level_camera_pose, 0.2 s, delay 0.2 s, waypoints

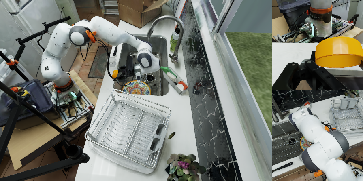R -173 803 690, -93 36 1, 2 5 100, 74. Camera 849, -1 82 57, 100 1 0
R457701422407536501502505600074

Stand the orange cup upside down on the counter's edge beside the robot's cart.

R443698421400506501501499600034
